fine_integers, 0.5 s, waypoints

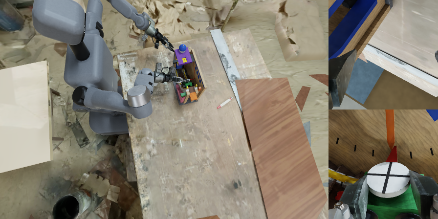R 579 -52 152, 92 2 -39, 33 -55 76, 43. L 517 232 125, 73 -35 -58, 2 86 -50, 79. Camera 379 -507 1088, 3 26 -96, 100 -8 1
57921,-5220,15185,19902,10822,13283,4337,51662,23179,12498,-2444,22461,-6155,7918

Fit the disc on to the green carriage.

57749,-4709,14408,20331,10633,13562,0,51647,23171,12485,-2440,22465,-6152,7911
